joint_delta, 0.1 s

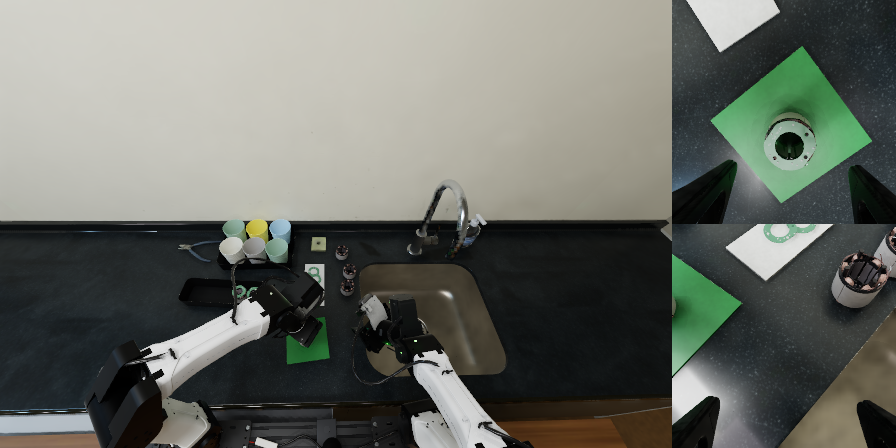R joints 9 58 25 -18 -25 -28, 248 -142 84, 49 50 -72, 71 -70 -1, 74. L joints -45 88 64 -51 -2 -8, 233 26 111, 20 -17 -96, -59 -81 2, 66. Camera -42 -38 849, 66 -3 -75, -2 -100 2

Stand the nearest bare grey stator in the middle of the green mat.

L498523498503497489501
